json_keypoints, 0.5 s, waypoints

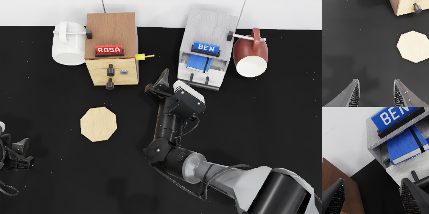R 414 -57 146, 95 -15 -26, -28 -78 -56, 59. L 250 293 190, 64 -13 -76, -23 -97 -3, 38. Camera 22 -14 884, 40 -1 -92, -2 -100 0
{"right": {"points": [299.3, -39.3, 177.1, 424.6, -26.5, 167.9, 402.9, -88.1, 123.9]}, "left": {"points": [173.3, 308.5, 280.6, 243.5, 264.8, 189.0, 256.7, 321.1, 190.5]}}

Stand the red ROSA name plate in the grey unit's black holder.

{"right": {"points": [303.1, 20.3, 189.1, 426.0, 53.0, 177.0, 413.7, -29.6, 149.2]}, "left": {"points": [172.7, 308.5, 275.4, 241.6, 263.1, 183.5, 254.8, 319.9, 183.9]}}
